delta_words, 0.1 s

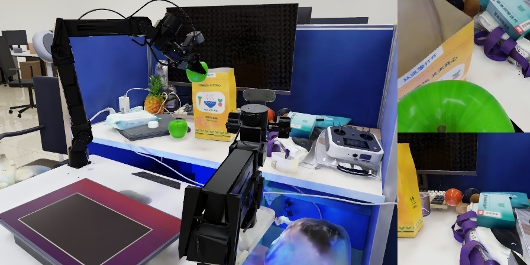R 177 227 875, 29 -11 95, 96 1 -29, 88. L -4 126 1148, 71 59 38, 47 0 -88, 77. Camera 412, 0 30 96, 100 0 0

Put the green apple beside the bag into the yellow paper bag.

L right 16 up 36 away 29 ccw 3 tipleft 1 close 41
